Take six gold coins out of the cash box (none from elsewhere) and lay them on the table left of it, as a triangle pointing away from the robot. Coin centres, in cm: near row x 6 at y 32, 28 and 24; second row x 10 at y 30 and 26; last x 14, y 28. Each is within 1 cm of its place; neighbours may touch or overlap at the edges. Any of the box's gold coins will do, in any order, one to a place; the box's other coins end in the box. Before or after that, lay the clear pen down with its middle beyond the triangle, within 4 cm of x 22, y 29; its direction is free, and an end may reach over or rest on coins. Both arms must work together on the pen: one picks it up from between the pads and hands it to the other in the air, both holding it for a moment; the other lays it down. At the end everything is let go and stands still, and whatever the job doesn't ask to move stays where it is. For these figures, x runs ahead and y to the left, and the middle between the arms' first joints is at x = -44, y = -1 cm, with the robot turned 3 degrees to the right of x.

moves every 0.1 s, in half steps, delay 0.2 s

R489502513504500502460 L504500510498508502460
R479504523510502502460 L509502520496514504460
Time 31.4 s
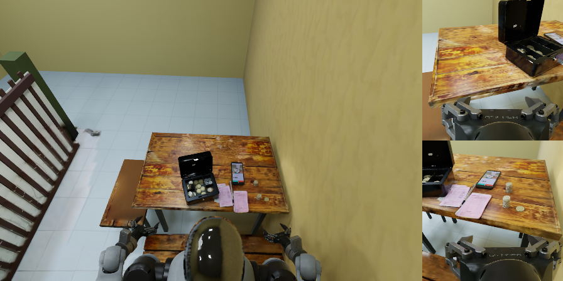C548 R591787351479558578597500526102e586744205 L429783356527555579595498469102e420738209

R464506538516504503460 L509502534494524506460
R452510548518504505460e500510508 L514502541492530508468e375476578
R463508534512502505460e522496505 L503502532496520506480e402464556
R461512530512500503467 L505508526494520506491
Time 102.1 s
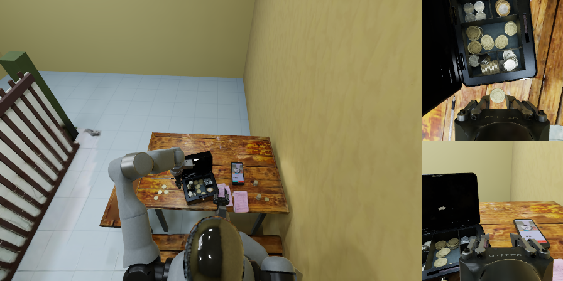C548 R525780405505529596600499495039e598776284 L461785406500600500512500401029e434647348

L435524483498506500490e450514490
L441528481498504500490
L443534478500504500490
L447542478500506500490
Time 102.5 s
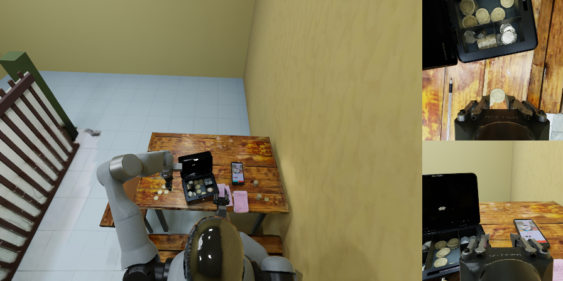C548 R525780405505529596600499495039e598776284 L447789404500600500507500400029e425649346

L453542476
L471526485498504500490
L486526493
L492530496
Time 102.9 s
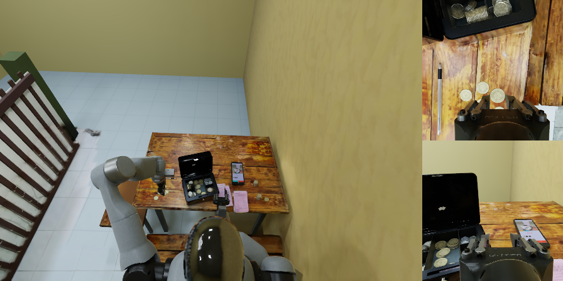C548 R525780405505529596600499495039e598776284 L437796400500600500504500400029e420652346

L490530494
L492524498e486520505
L492520500e486518503
L498514500
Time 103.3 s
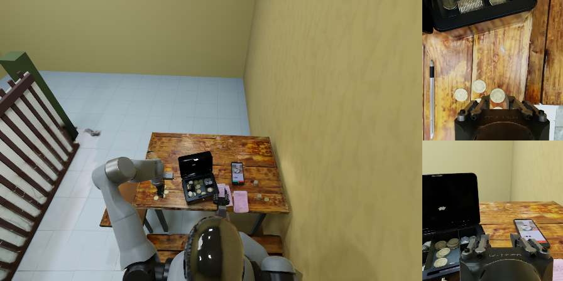C548 R525780405505529596600499495039e598776284 L435802399500600500503500400029e419655347

L498510502
L498510500
L498512500
L500512500
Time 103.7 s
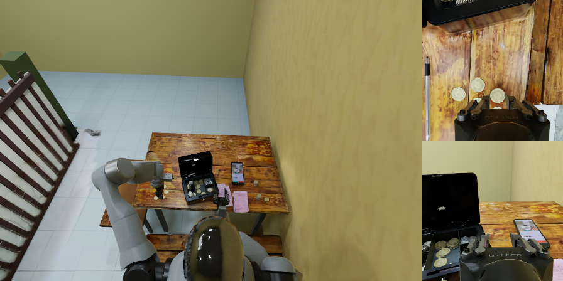C548 R525780405505529596600499495039e598776284 L433805399500600500503500400029e417658348

L500508500
hold
hold
hold
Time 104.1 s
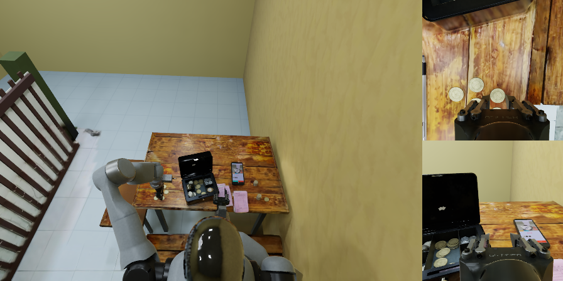C548 R525780405505529596600499495039e598776284 L433807399500600500503500400029e417659348

hold
L502500502500502500514
L500500502500500500508
L502476500500500500505
L506452500
L530426509500492500500
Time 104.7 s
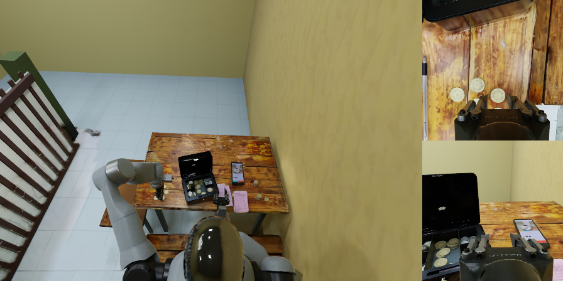C548 R525780405505529596600499495039e598776284 L433807399500600500503500400037e417658348

L556416510500484500500
L573432515502484500500
L567456511500486500500
L562468507498486500500
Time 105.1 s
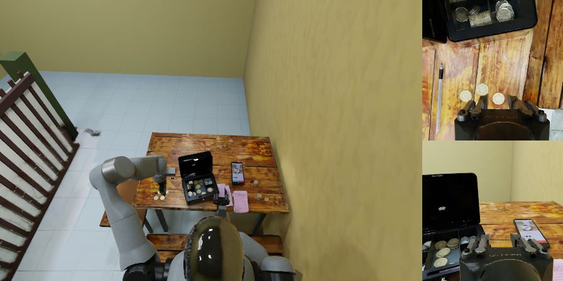C548 R525780405505529596600499495039e598776284 L441792401500600500510500401036e420651345

L542476510500490500500
L546484510502490500500
L558488507500486500500
L574486509500486500500e563488513
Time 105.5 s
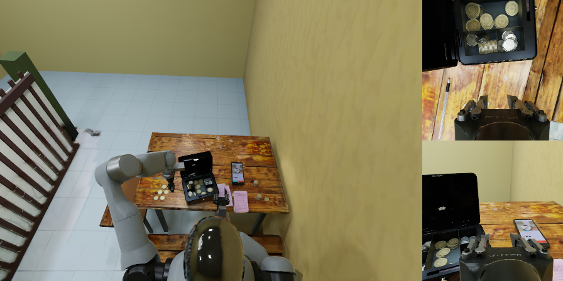C548 R525780405505529596600499495039e598776284 L452787403500600500520500402036e426648346

L548490508500490500500e558486509
L540494508500490502500
L552498510500484502500
L572500509500486500500
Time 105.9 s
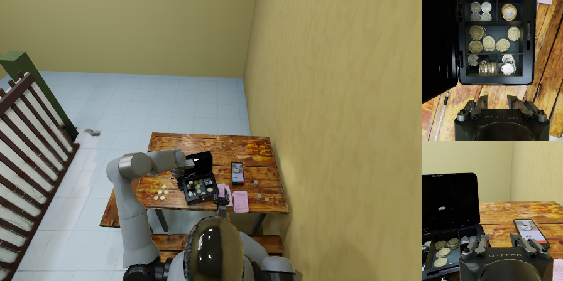C548 R525780405505529596600499495039e598776284 L465784404500600500529500404036e435647348

L550500506500492500500e548498508
L546502506500490500500e554498508
L554504510500486502500
L562506509500486502500
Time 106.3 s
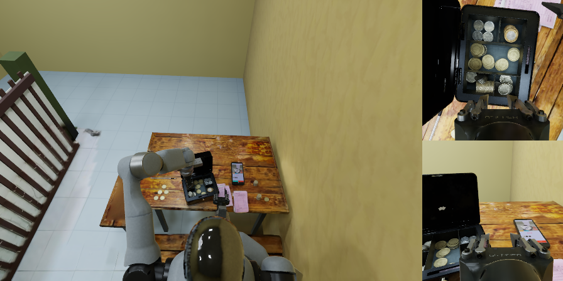C548 R525780405505529596600499495039e598776284 L477785405501600500537499407036e443648350

L550506506500490500500
L526518505
L512530503e524516509
L510534498e526516509
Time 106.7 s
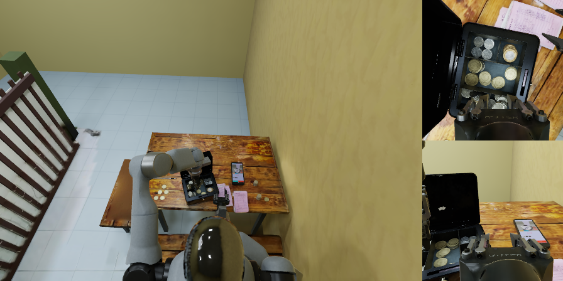C548 R525780405505529596600499495039e598776284 L487786407500600500545500411036e451650352

L504526500
L502520500
L504516500500498500500
L504514500
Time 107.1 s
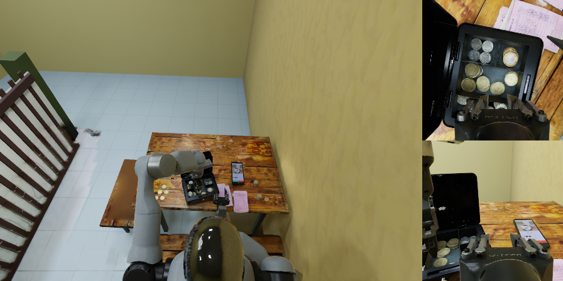C548 R525780405505529596600499495039e598776284 L490792407500600500545500411036e454653354

L504512500
L504512500
L506512500
L506510500
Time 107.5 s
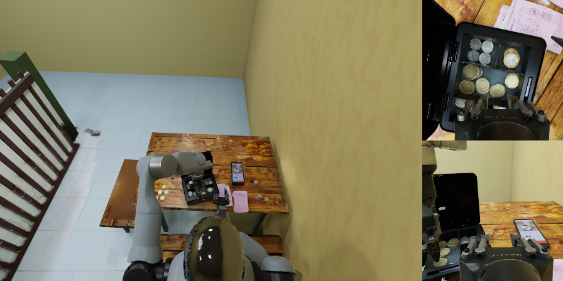C548 R525780405505529596600499495039e598776284 L490795407500600500546500411036e455655355

L504506500
hold
hold
hold
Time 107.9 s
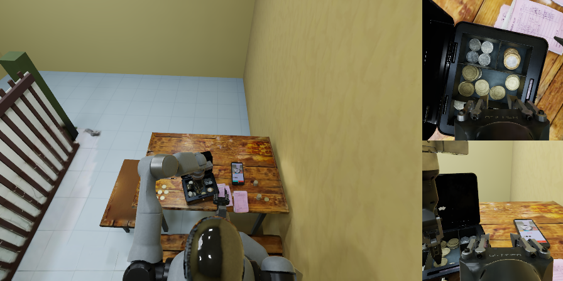C548 R525780405505529596600499495039e598776284 L490797407500600500546500411036e456657356

L502504498
L502510498
L502514498
L502510500
L500508500
L500508500
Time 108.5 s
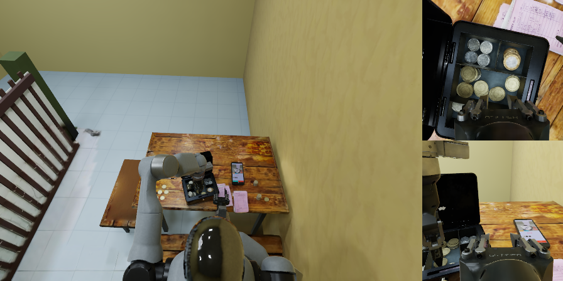C548 R525780405505529596600499495039e598776284 L491798407500600500546500411036e456658357

L500506498
L500504500
hold
hold
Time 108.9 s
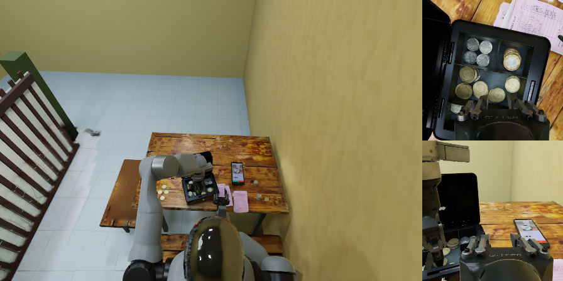C548 R525780405505529596600499495039e598776284 L491800407500600500546500411036e456659357

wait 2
L500500500500498500464
L500500500500498500464
L498500500500500500473
L498500498500500500473
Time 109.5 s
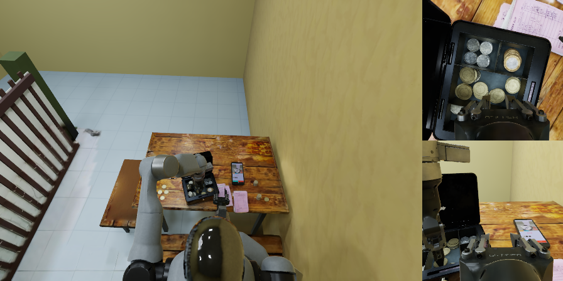C548 R525780405505529596600499495039e598776284 L491800407500600500546500411028e456659357

L498500498500500502473
hold
hold
hold
L498476498
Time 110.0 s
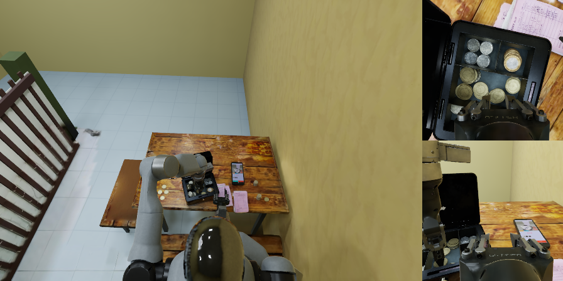C548 R525780405505529596600499495039e598776284 L491800407500600500546500411028e456658357

L498452498
L482426503500502498490
L464416500500506498490
L440448501502512500490
L432484497500516500490
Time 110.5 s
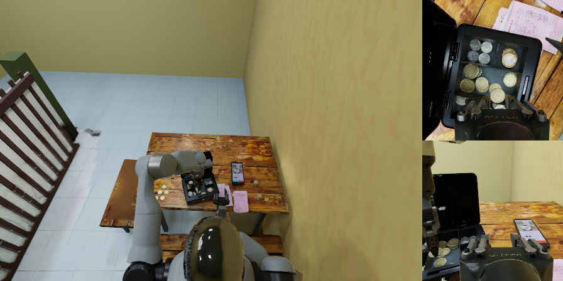C548 R525780405505529596600499495039e598776284 L489789407500600500545500411028e454652354

L423500489498516502490
L454496496500510500490
L454498494500510500490
L438500493500516500490
